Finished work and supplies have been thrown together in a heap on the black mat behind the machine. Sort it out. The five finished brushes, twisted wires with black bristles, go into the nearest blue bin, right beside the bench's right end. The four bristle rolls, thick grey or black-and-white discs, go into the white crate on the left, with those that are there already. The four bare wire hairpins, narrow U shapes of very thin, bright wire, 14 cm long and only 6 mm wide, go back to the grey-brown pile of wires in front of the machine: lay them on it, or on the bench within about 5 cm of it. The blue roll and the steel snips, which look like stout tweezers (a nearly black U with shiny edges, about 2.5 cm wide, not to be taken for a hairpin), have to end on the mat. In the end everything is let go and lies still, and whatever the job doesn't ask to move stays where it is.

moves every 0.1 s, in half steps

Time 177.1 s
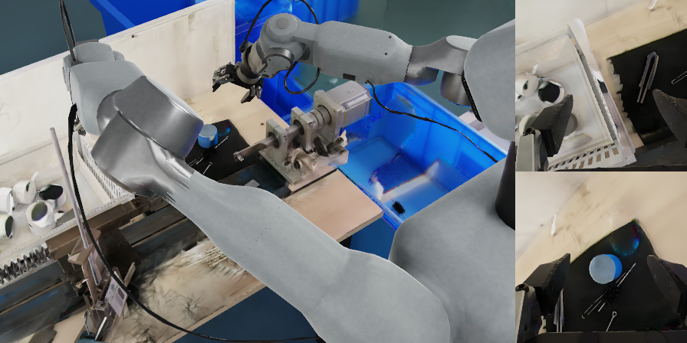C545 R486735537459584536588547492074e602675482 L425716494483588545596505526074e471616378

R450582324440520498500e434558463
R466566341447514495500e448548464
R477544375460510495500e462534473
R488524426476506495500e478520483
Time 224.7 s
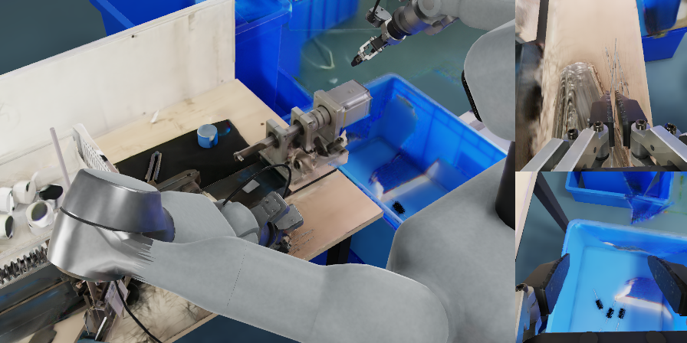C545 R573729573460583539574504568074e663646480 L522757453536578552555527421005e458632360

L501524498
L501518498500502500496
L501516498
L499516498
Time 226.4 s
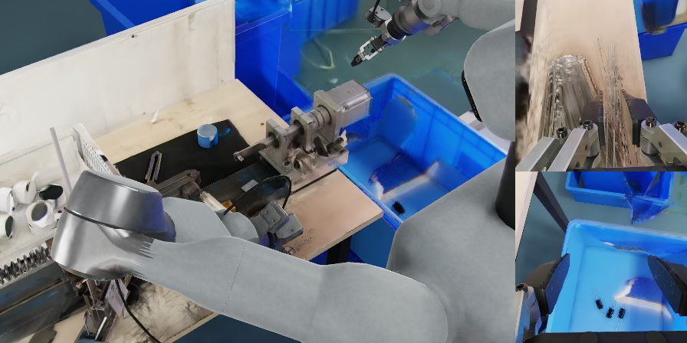C545 R573729573460583539574504568074e663646480 L522761451536578551554527420016e458633361

L498406501
L496386513
L495388519
L487396532503488497518
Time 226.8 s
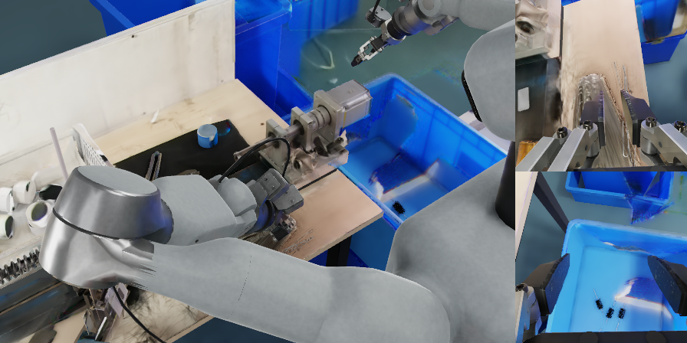C545 R573729573460583539574504568074e663646480 L521741453536578551556526421019e460623352

L482406541502476494518
L480412550500472492532
L477410558500470492523
L471410567500468492534
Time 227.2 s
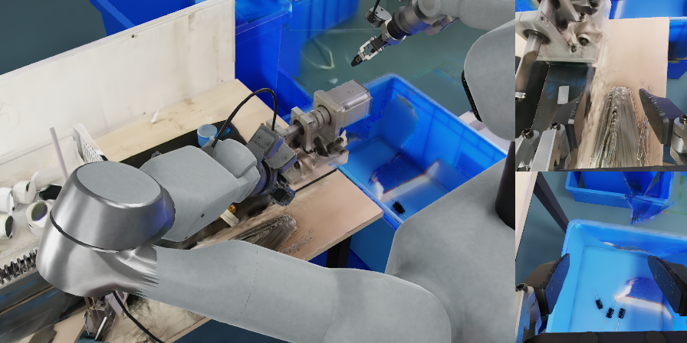C545 R573729573460583539574504568074e663646480 L517723463529577557574520435055e462618347

L470410568500468492524
L482444543502482499515
L493478517
hold
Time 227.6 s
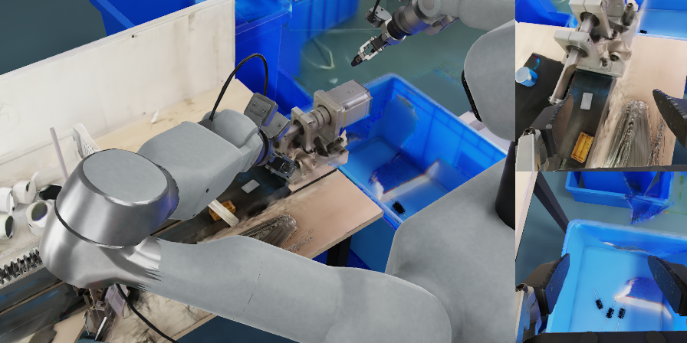C545 R573729573460583539574504568074e663646480 L514714471525576561581519444074e463615348

hold
hold
hold
hold
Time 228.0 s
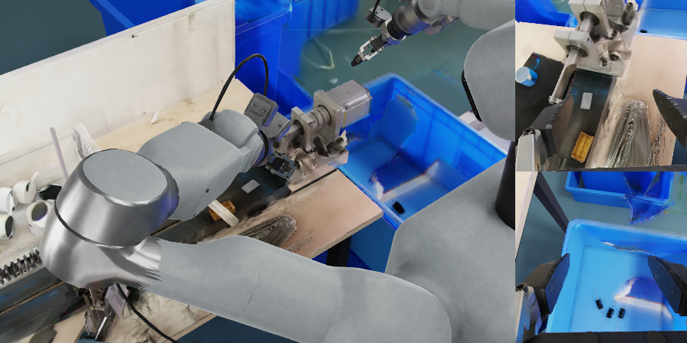C545 R573729573460583539574504568074e663646480 L514714471524576560581519444074e463615348

hold
hold
hold
hold
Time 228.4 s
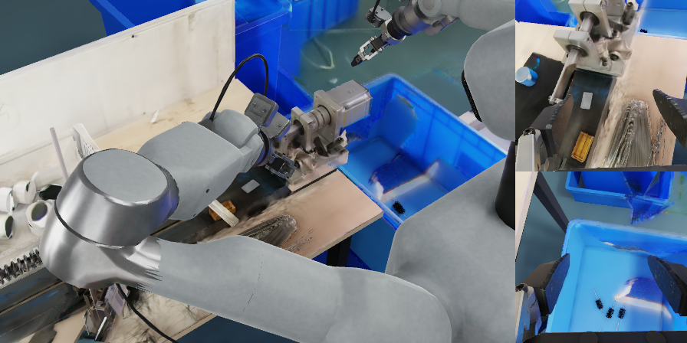C545 R573729573460583539574504568074e663646480 L514714471524576560581519444074e463615348

hold
hold
hold
hold
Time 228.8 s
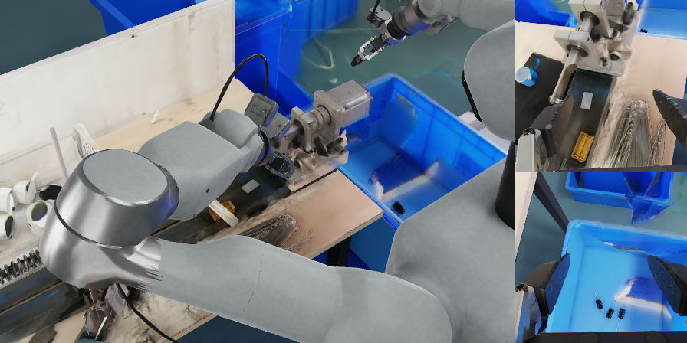C545 R573729573460583539574504568074e663646480 L514714471524576561581519444074e463615348

done
